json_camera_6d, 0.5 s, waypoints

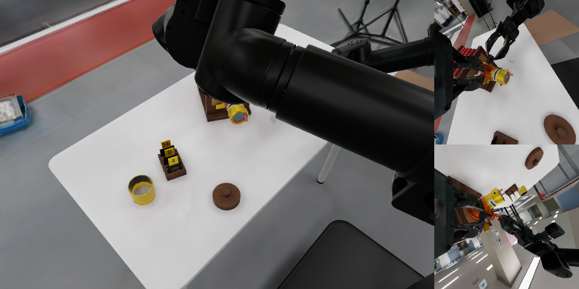R 103 -183 958, -99 11 1, -11 -92 -39, 28. L 27 -163 914, 27 21 94, -78 62 8, 11. Camera 789, 0 -63 -77
{"right": {"position": [0.103, -0.183, 0.958], "rotation": [0.032, 0.386, -0.922, -0.111, -0.915, -0.387], "gripper": 0.028}, "left": {"position": [0.027, -0.163, 0.914], "rotation": [0.562, 0.758, -0.332, -0.783, 0.617, 0.083], "gripper": 0.011}}

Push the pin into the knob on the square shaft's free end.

{"right": {"position": [0.103, -0.182, 0.958], "rotation": [0.032, 0.386, -0.922, -0.111, -0.915, -0.387], "gripper": 0.000}, "left": {"position": [0.027, -0.163, 0.915], "rotation": [0.562, 0.758, -0.331, -0.783, 0.617, 0.083], "gripper": 0.026}}
